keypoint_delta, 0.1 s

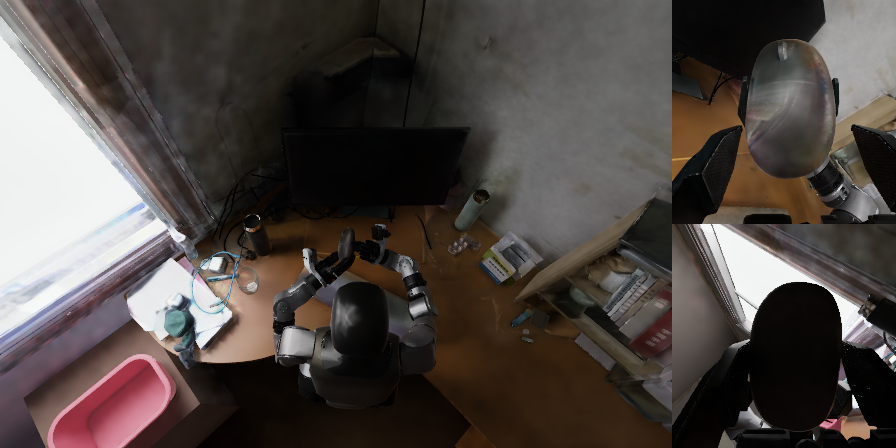R 52 928 435, -84 -53 13, -41 77 49, 62. L 42 938 402, 75 -6 66, 37 -78 -50, 82. Camera 1164, 1 88 47, 100 -2 0

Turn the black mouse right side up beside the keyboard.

R500500500495509505505491494 L503500503487527518509476486
